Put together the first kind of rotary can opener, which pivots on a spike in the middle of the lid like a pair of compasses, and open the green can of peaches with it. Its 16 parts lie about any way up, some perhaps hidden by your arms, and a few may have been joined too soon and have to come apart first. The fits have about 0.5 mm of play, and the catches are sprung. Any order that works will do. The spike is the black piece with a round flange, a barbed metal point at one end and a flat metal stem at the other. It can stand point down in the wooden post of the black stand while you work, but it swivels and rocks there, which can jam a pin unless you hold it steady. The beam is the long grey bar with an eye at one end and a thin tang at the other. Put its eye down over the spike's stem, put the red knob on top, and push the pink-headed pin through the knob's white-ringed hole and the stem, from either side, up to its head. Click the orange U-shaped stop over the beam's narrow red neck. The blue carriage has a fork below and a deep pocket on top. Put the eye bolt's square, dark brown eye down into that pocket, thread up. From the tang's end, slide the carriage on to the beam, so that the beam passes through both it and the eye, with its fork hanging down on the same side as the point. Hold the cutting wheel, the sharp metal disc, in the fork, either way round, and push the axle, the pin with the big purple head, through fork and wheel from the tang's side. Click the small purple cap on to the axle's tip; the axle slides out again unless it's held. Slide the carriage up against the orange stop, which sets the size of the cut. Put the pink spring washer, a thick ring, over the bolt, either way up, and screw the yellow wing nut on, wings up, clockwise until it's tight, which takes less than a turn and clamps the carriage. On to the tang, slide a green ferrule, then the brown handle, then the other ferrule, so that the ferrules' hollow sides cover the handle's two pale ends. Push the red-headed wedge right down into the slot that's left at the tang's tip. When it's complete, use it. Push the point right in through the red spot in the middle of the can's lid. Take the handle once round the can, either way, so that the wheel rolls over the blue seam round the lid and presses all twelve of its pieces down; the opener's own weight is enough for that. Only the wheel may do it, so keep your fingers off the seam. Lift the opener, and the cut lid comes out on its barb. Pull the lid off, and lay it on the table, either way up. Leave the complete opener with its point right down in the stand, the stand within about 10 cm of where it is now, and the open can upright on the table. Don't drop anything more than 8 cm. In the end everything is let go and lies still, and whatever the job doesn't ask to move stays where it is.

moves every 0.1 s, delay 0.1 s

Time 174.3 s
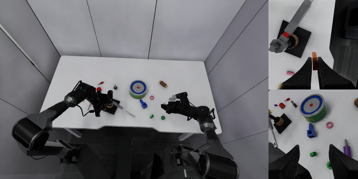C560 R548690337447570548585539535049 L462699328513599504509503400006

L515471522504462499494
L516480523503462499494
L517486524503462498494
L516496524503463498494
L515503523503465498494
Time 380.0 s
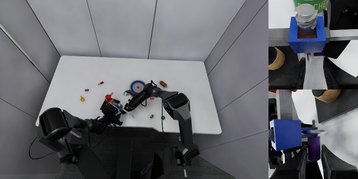C560 R485717333434562457540577549021 L485722333539571559579506439029

R503500499 L470491493497500505500
R503500499 L459497499496502509500
R503499499 L450501511495505514500
R503499499 L447503519494507517500
R503499499 L448505529492509519500
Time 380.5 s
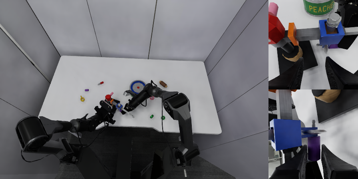C560 R485718333434562457540577549021 L473716334535574557577512437035

R503499499 L452503538491510519500
R503499499 L452502546489511517500
R502499500 L450506549487511516500
R502499500 L448510547484512513500
L447512545483512510500
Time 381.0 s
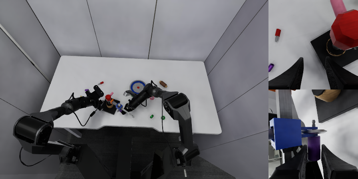C560 R485718333434562457540577549021 L453715354523585547562524425035

L444516541483515508500
L442518538484517506500
L443521531484520504500
L445522526484522502500
L456523515485524501500
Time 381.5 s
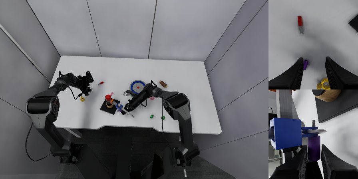C560 R485718333434562457540577549021 L430719374521594527540517410035

L466521506485526500500
L481517498487523500500
L491513494489519500500
L497509492492511499500
L499507491494505498500
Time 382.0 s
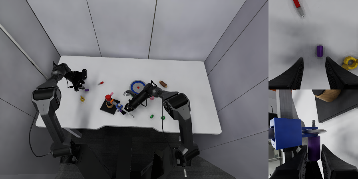C560 R486718333435562457540577550021 L418724378522597509510507401035

L500506492495501498500
L500506492496500497500
L500506493496499497500
L500506493496499497500
L500506493495499497500
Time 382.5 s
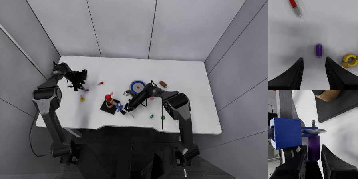C560 R486717333435562457540577550021 L417724378522597507506506400035

L500506493495499497500
L500506492496499497500
L500506492496498497500
L500506492496498498500
L500506492496498498500
L500506492496498497500
L500506493496498497500
L500506493496498497500
L500506492496498497500
L500506493496498497500
L500506493496498497500
L500506492496498497500
L500506493496498497500
L500506493496498498500
L500506493496498497500
L500506493496498497500
L500506492496498498500
L500506493496498497500
L501514489495499498500
L502520486495499498500
L502520487495499498500
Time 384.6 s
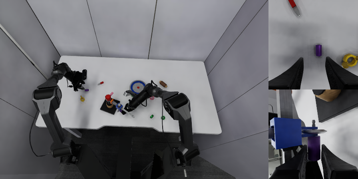C560 R486717333435562457540577550021 L417725377522597506506505400035

L502521490496499498500
L503521492496499498500
L504520492496499498500
L504517492496499498500
L504516492496499497500
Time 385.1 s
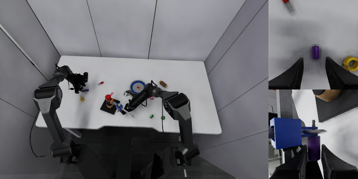C560 R486717333435562457540577550021 L418730376521598506505505400035

L504516493496498497500
L504517492496498497500
L505517492496498497500
L505515492496498497500
L504512493496498497500
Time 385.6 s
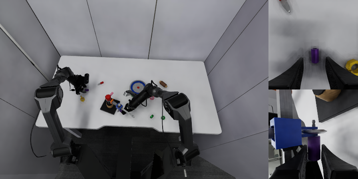C560 R486717333435562457540577550021 L418733376521598505505504400035

L504510493496498497500
L503509492496498497500
L503508492496498497500
L503508492496498497500
L503508492496498497500
L503508492496498497500
L503508492495498497500
L502507493496498497500
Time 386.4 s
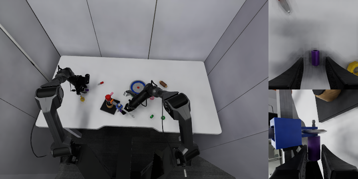C560 R486717333435562457540577550021 L419735376521598505505504400035

L501504495497499498500
L500503495498499498500
L500503495497499498500
L500503495497499498500
L499503495497499499500
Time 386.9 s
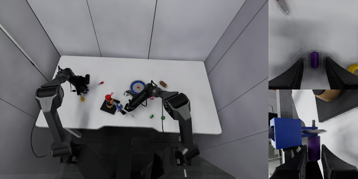C560 R486717333435562457540577550021 L419735376522597505506503400035

L499503495
L500502495
L500502495
L499503495
L499503495
L500502495
L500502495
L500503495
L499503495
L499503495
L500502495
L499502495
L499501495
L499501495
L499501495
L499501495
L499501496
L499501497
L499501498
L498501498
